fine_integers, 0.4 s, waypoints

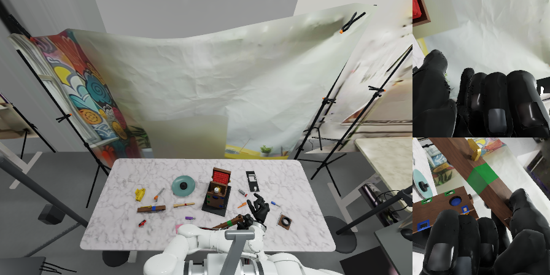R 287 -122 243, 40 43 81, -88 -6 47, 23, tips 20 -137 207, 31 -154 192, 12 -122 113, 25 -126 115, 25 -115 98. L 379 -204 326, 84 45 -31, 54 -76 36, 35, tips -18 144 192, -7 180 197, -9 130 109, -4 127 98, 8 126 85. Camera -88 66 1320, 69 -1 -73, -1 -100 1
28687,-12173,24251,411,7120,16769,2276,1991,-13749,20687,3112,-15374,19150,1229,-12176,11256,2527,-12570,11470,2516,-11459,9786,37924,-20374,32560,-22548,-10623,-18019,3484,-1813,14450,19244,-661,18027,19670,-857,13031,10913,-395,12652,9774,849,12600,8533

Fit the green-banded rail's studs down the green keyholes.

32591,-14282,24929,3885,3637,18024,0,1954,-13747,20699,3107,-15390,19163,1229,-12176,11256,2521,-12570,11463,2503,-11465,9773,37913,-20382,32567,-22539,-10615,-18049,3790,-1799,14453,19240,-641,17996,19659,-858,13031,10911,-396,12652,9772,848,12600,8532
